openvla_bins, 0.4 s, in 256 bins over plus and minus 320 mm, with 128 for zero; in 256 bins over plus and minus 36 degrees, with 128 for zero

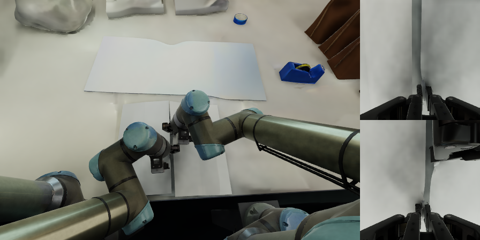R -29 54 752, -25 33 91, -97 -6 -25, 9. L -51 138 712, 18 32 93, -98 14 14, 9. Camera 743, 3 -46 -89

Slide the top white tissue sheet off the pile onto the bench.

127 129 129 128 128 128 1 128 129 130 128 128 128 0
